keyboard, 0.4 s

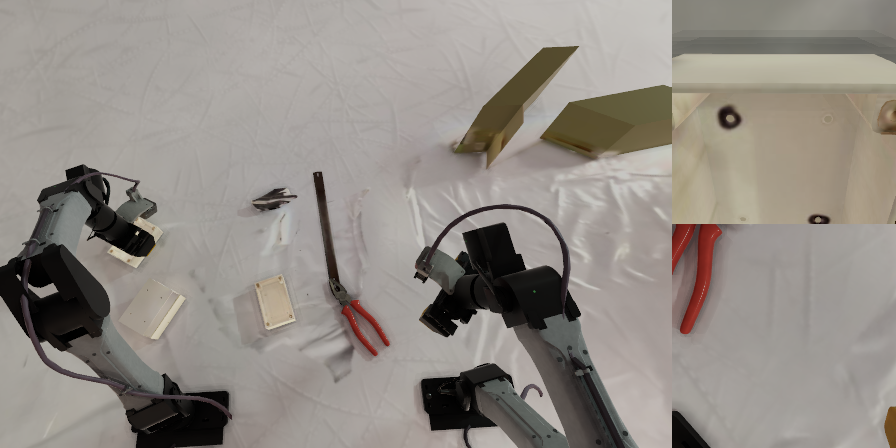R 200 704 155, -27 94 19, 57 0 82, 93. L -506 855 317, 0 100 -1, 89 -1 -45, 67. Camera 886, 0 92 39, 100 0 0

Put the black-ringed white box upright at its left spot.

L> f1 x21
